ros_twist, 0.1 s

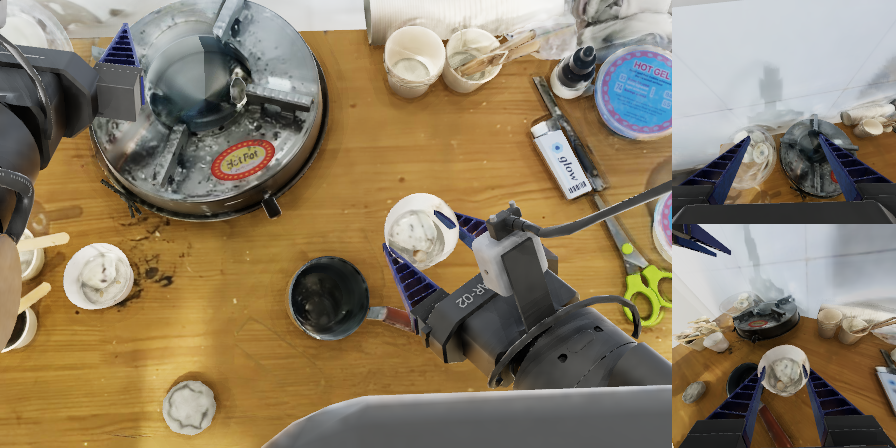R 291 -56 101, 70 57 -42, 55 -81 -18, 54. L 440 214 222, 80 -14 -58, -18 -98 -1, 103. Camera 148 19 880, 19 -1 -98, -5 -100 0

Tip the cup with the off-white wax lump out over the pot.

right_twist: {linear: {x: -0.065, y: 0.116, z: -0.013}, angular: {x: 0.29, y: 0.39, z: 0.19}}
right_gripper: {position: 0.047}
left_twist: {linear: {x: 0.000, y: 0.000, z: 0.000}, angular: {x: 0.00, y: 0.00, z: 0.00}}
left_gripper: {position: 0.103}
